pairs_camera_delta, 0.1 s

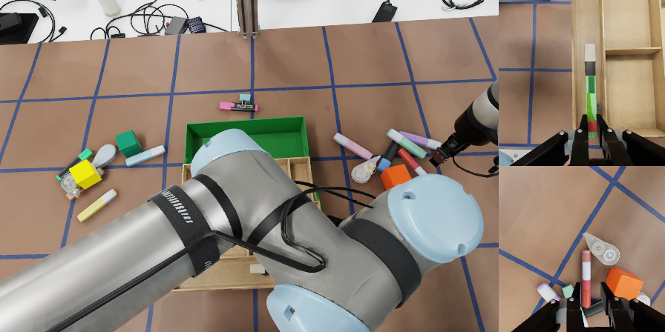R 445 -18 749, -3 46 89, -84 48 -28, 29. L 113 174 560, -16 42 90, -5 -91 41, 14. Camera 793, -5 -41 -91

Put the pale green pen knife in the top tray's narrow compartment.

R: position x=+0 y=+0 z=+0 rotation rx=-0.1 ry=-0.1 rz=+0.1 grip=+1 | L: position x=-2 y=-1 z=+1 rotation rx=-0.1 ry=+0.1 rz=+0.1 grip=-14
